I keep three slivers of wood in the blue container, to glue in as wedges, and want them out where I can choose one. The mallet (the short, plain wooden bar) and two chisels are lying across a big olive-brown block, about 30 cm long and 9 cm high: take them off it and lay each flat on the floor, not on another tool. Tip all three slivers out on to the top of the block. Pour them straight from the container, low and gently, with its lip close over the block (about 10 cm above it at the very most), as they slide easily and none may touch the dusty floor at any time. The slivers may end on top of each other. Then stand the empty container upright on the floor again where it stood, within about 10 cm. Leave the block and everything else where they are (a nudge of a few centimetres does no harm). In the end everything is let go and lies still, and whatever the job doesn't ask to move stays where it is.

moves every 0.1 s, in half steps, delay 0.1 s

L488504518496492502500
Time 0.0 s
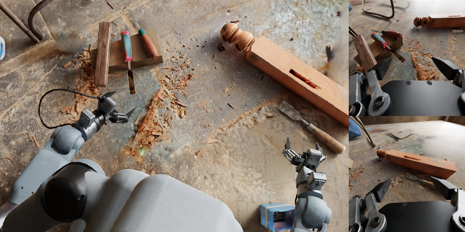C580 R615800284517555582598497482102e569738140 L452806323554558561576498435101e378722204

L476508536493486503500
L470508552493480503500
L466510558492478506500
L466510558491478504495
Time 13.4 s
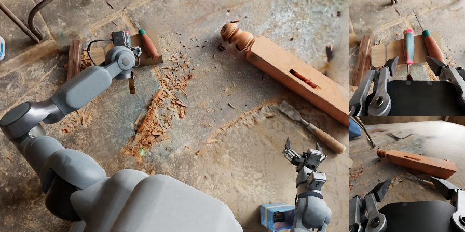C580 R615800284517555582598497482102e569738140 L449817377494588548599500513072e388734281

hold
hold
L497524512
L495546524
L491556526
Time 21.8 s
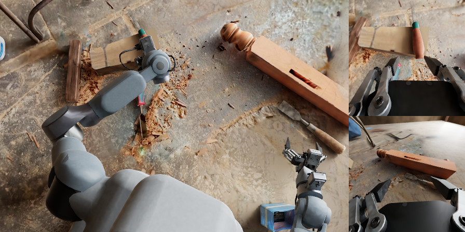C580 R615800284517555582598497482102e569738140 L469817372482588545593500538067e412750282

L511500536500492500500
L514498538500490500500
L508500525500494500500
L506500519500496500506
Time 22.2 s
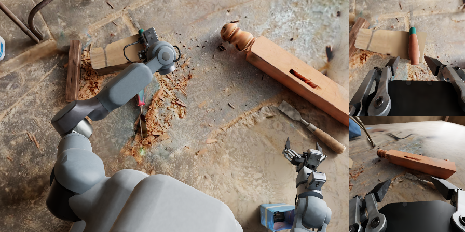C580 R615800284517555582598497482102e569738140 L472817379479588543590500544067e419750286

L506500519501496502506
L510498518
L509500516500496500500
L506500515
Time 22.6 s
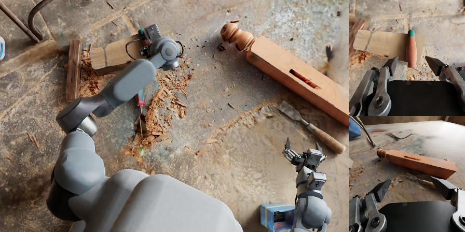C580 R615800284517555582598497482102e569738140 L473817382477587543589501546072e423750289

L507498517500496500500
L506498515
L506498508
L503498503
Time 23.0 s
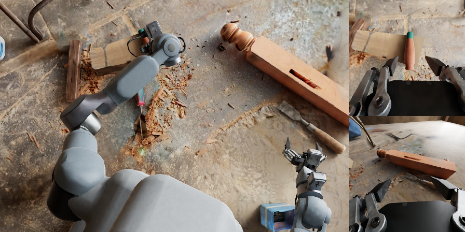C580 R615800284517555582598497482102e569738140 L474817385476587542588501548073e426749290

hold
hold
hold
hold
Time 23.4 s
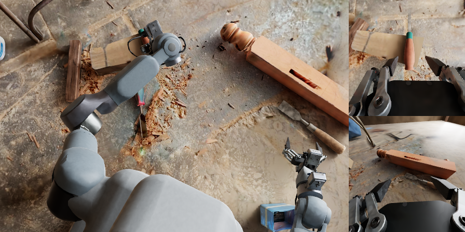C580 R615800284517555582598497482102e569738140 L474817385476587542588501548073e426749291

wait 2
L494522511
L487546521
L479556522
L480550519
L484538518
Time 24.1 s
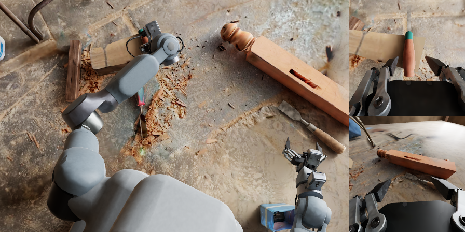C580 R615800284517555582598497482102e569738140 L472825389477587543588500547073e427749291

L490526511
L491520508500502500500
L495518509
L492518506
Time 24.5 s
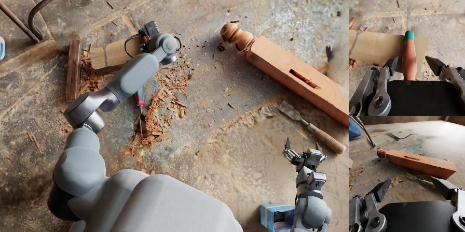C580 R615800284517555582598497482102e569738140 L471830391477587543588500547073e429749292

L490516507
L494516507
L494514507
L496514506
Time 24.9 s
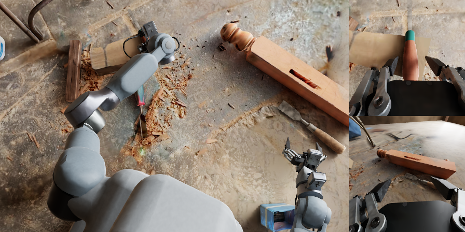C580 R615800284517555582598497482102e569738140 L469833393477587543589500547073e429748293

L495510504
L498506501498500501460
L498502501500500500460
L501500502500500500460
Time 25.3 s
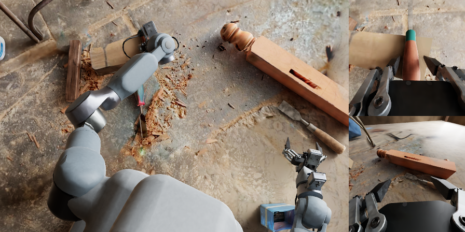C580 R615800284517555582598497482102e569738140 L469835393477587543589501547054e430748293

L500500500500500500471
L500502500500500500481
L499502498500500500481
L499502498500500500481
